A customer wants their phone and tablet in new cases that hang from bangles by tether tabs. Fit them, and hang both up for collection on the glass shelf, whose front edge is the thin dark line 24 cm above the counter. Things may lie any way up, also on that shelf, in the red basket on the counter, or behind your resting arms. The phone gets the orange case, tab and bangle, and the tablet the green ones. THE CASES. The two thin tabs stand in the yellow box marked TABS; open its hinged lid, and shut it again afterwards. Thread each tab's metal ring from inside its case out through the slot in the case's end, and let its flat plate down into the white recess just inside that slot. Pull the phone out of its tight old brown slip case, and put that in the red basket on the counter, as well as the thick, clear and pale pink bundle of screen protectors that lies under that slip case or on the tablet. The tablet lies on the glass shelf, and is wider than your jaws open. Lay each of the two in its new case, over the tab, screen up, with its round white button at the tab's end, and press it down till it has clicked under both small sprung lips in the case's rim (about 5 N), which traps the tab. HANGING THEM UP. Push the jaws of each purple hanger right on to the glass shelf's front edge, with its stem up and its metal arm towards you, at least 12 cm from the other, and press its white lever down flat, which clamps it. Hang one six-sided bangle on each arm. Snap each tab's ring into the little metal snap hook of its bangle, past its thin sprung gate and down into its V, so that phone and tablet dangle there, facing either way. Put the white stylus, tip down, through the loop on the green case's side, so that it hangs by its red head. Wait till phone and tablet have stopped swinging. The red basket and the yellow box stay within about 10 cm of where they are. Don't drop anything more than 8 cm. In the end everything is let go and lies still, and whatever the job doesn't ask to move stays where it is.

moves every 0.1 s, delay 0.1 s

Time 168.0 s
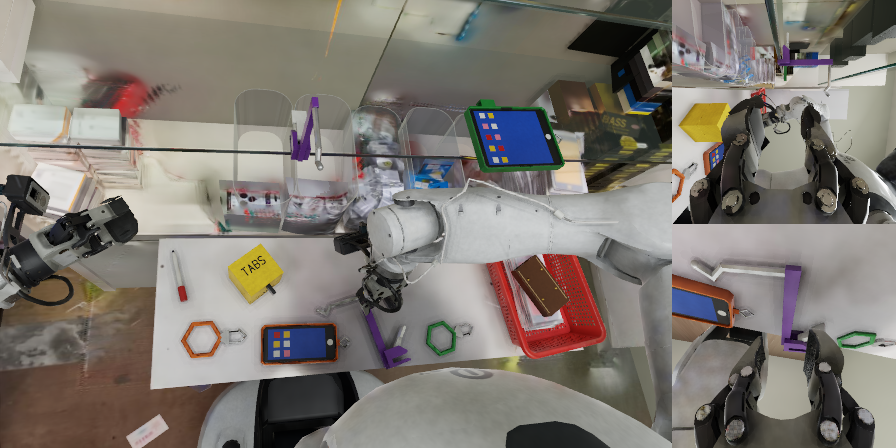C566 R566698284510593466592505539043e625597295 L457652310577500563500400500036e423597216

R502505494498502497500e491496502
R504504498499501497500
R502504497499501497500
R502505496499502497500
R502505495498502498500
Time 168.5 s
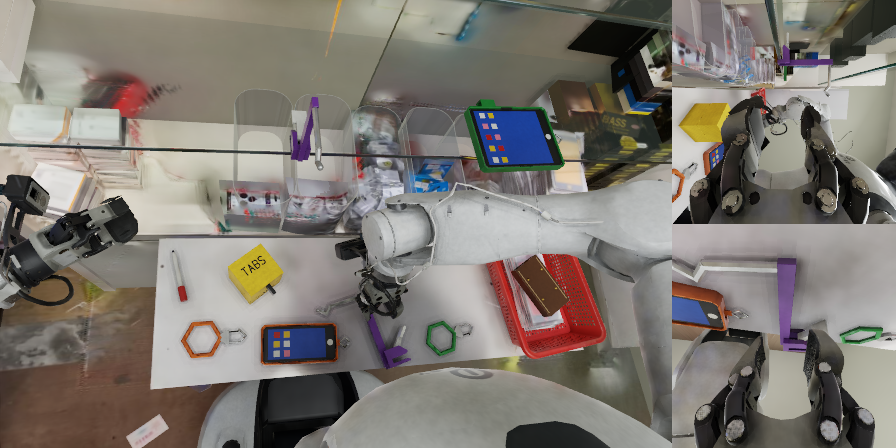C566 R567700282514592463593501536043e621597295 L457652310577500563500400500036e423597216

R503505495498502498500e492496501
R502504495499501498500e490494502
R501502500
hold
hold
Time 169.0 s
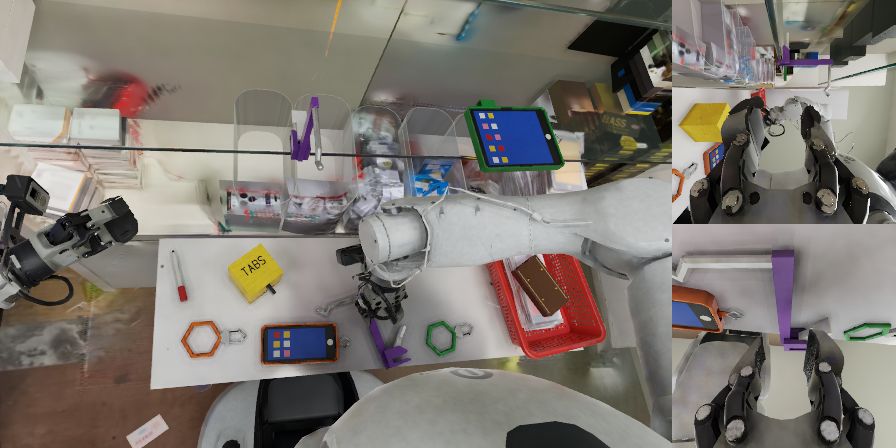C566 R568702280515590460594499535043e619597295 L457652310577500563500400500036e423597216

hold
R499507501500500500495
R499513501500500500495
R500515499
R500509498
R500507498
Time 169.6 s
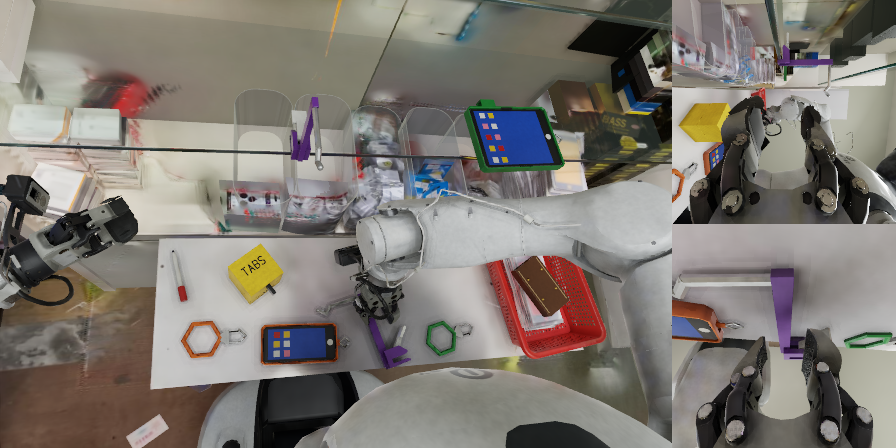C566 R568706281516590460594499535039e617598295 L457652310577500563500400500036e423597216

R500508499e492498500
R500508498e491497500
R501506501
R500506501
R499507500
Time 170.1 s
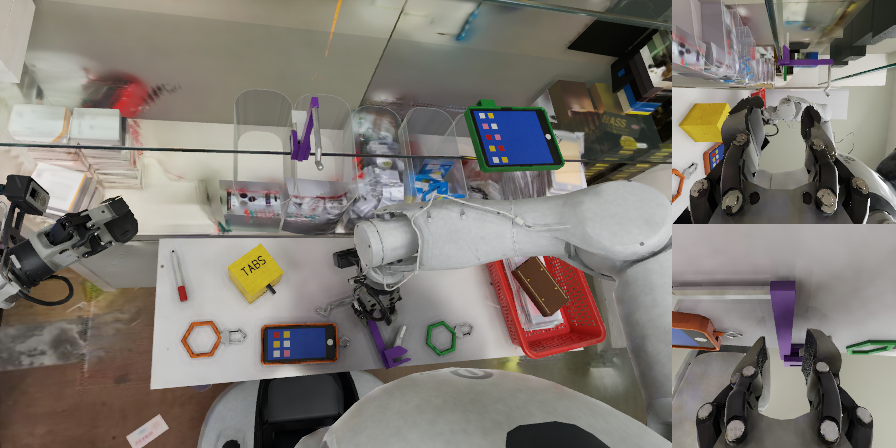C566 R568709281515591460594499535039e615599295 L457652310577500563500400500036e423597216

R500507498
R500504499
Re496497500
R499501499500500500462e496497501
R500500501500500500462
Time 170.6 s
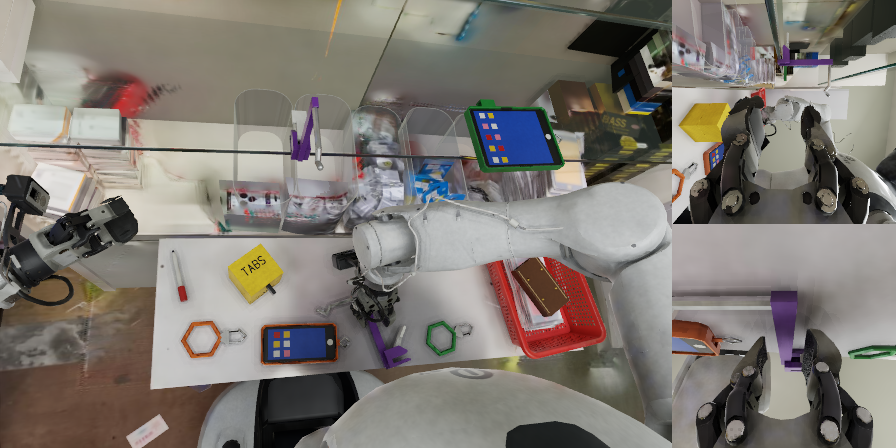C566 R567711280515590460594499535025e614599295 L457652310577500563500400500036e423597216

R500500501500500500475
R500500500500500500485
R500500500500500500485
R500500500500500500485
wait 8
R500491500
R500482500501499501490
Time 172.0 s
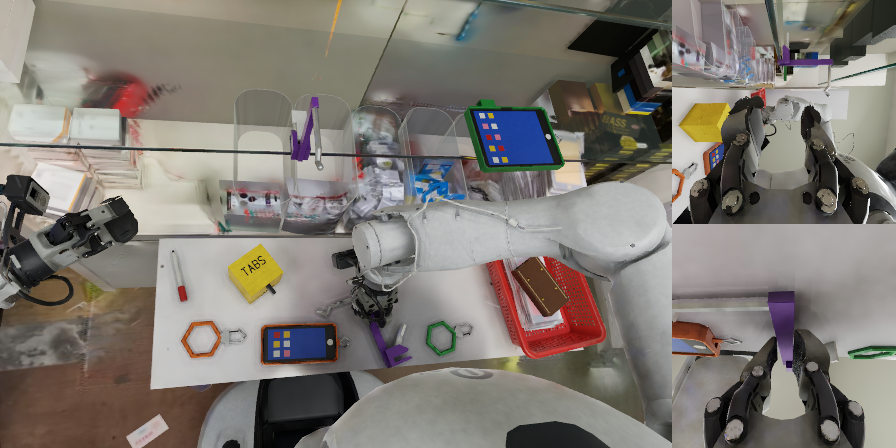C566 R568710280516590460594499535016e614597295 L457652310577500563500400500036e423597216

R499476502505497503490
R497475504508496505490
R497477505511493507490
R497481507514492509490e515474501
R497483506514491509490e514475500
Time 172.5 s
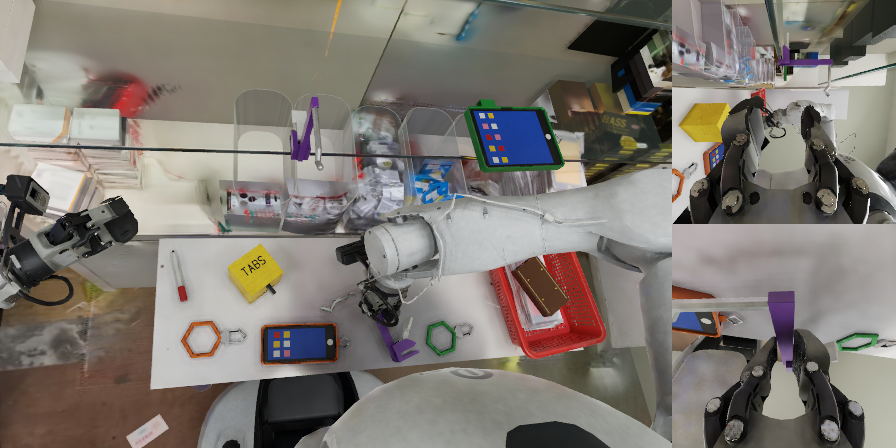C566 R567700283510597477591501542016e621589296 L457652310577500563500400500036e423597216

R500483506514491508490
R500484506515491509490
R499484505514491509490
R500485506512489509490e510477497
R501487508511487509490e508474496
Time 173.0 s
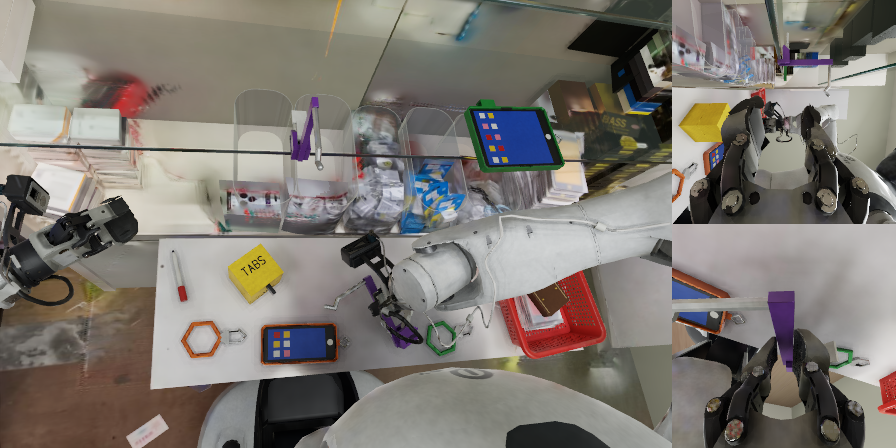C566 R566692287496600504582501558016e629580294 L457652310577500563500400500036e423597216

R505489511511486508490
R505491511509485508490
R506492511508485508490
R506491513509485508490
R506491512508486508490
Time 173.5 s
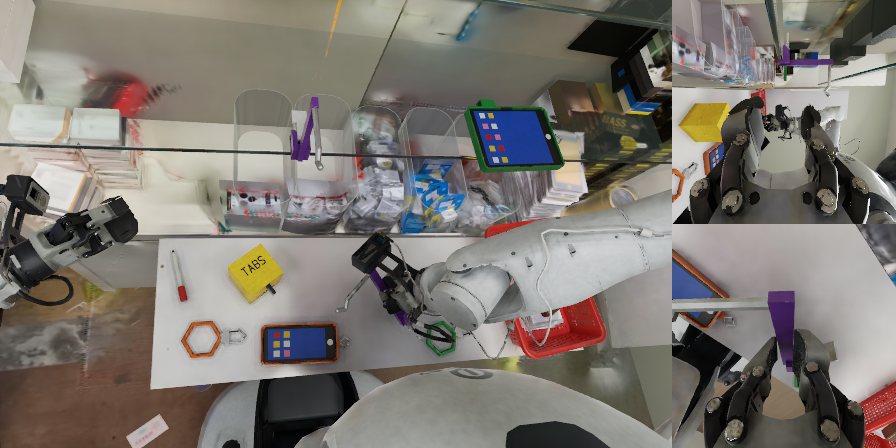C566 R568688293478596519563499578016e635570291 L457652310577500563500400500036e423597216

R505491512508486508490
R505489513508486508490
R506487514507486509490
R505481518506487511490
R506476521505488513490
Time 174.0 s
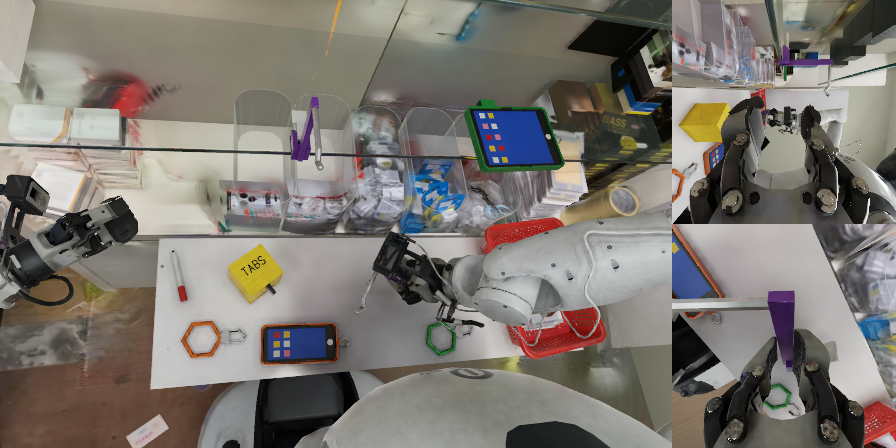C566 R570682299457588522540497592016e644563285 L457652310577500563500400500036e423597216

R505471525505489514490e535490478
R506470527505489514490e534495478
R505469527505490515490
R505469528504490515490
R505467527503489514490
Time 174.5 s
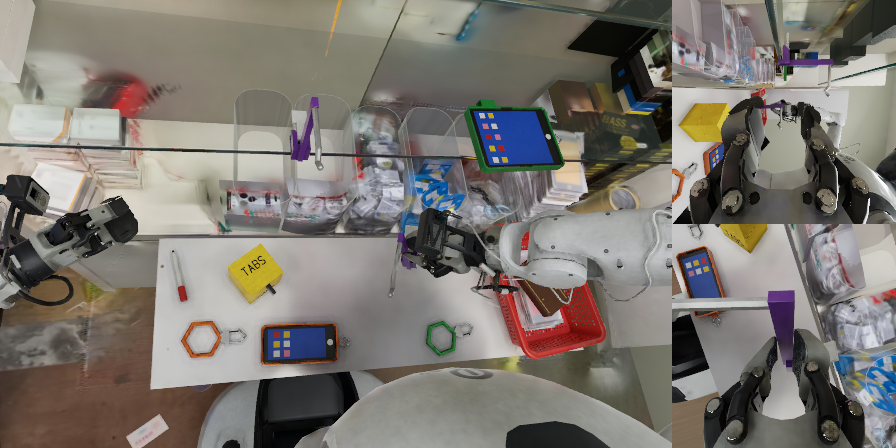C566 R571667310431571515519497598016e657560276 L457652310577500563500400500036e423597216

R506465529502490514490
R506460529500490515490e515510492
R505457530499491516490e512514496
R504455531498491517490
R505456529497490516490
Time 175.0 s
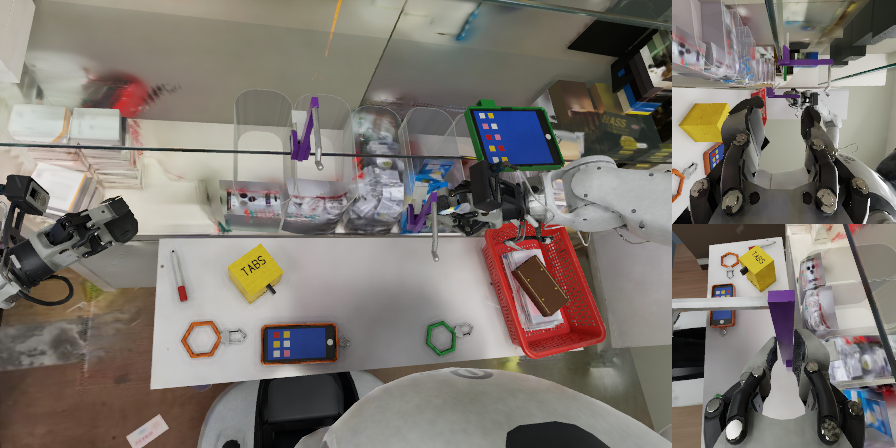C566 R574646322413549499499501600016e661563273 L457652310577500563500400500036e423597216

R504462529498492512490
R502469528498494510490
R499480522499497506490
R498489518
R498495508
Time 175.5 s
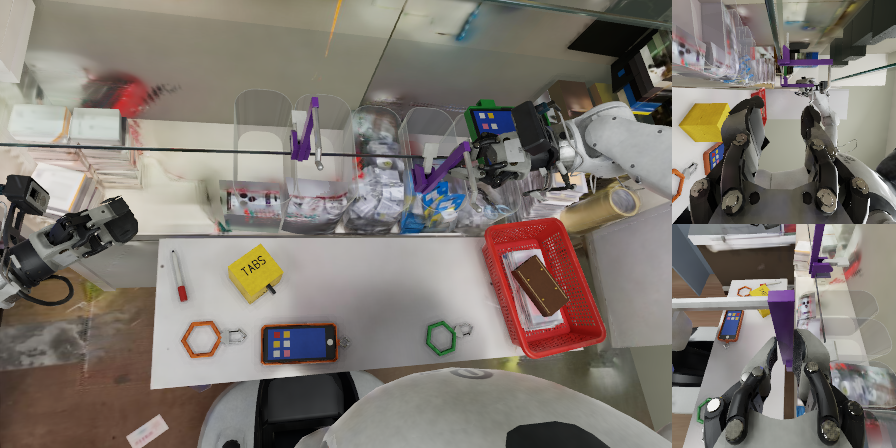C566 R576633334407536489489502599016e658567278 L457652310577500563500400500036e423597216

R498497503e494498503
Re496498502
hold
hold
hold
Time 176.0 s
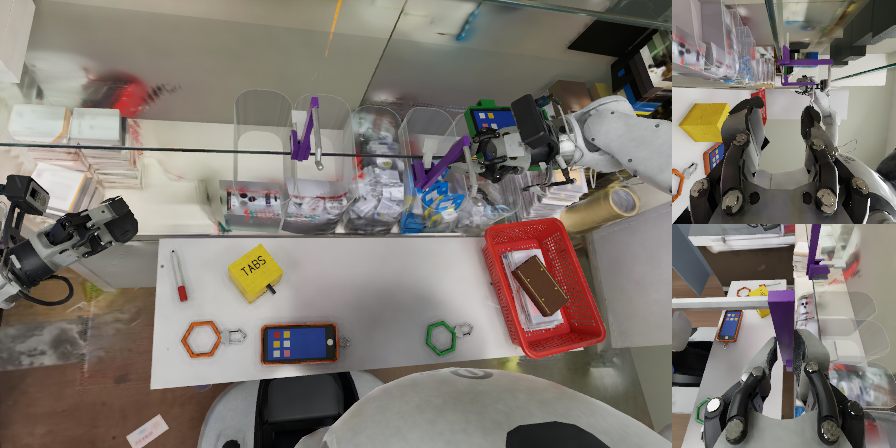C566 R576632335407536489489502599016e656567279 L457652310577500563500400500036e423597216

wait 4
R499500502
R499501504500499501490
R499502506
R499504506e487497508
R499502505e485494508
R501503503
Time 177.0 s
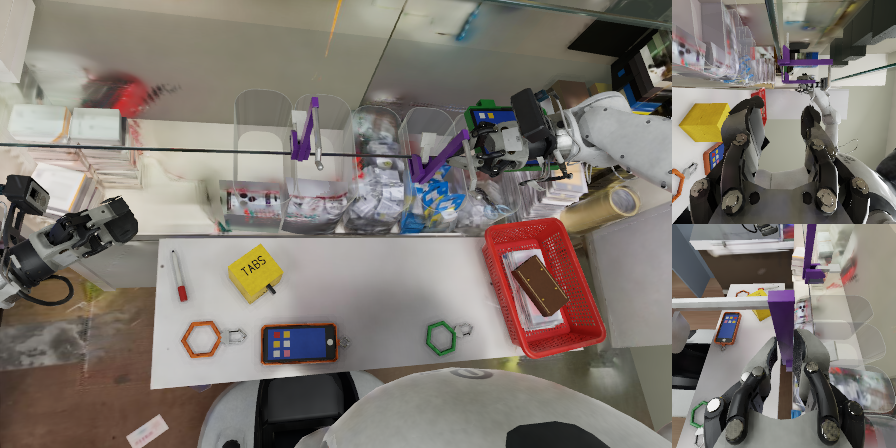C566 R575632337407534488488502599016e653567281 L457652310577500563500400500036e423597216

R501501505
R500501506
R499502506e486497507
R499501503e485494506
R500501504
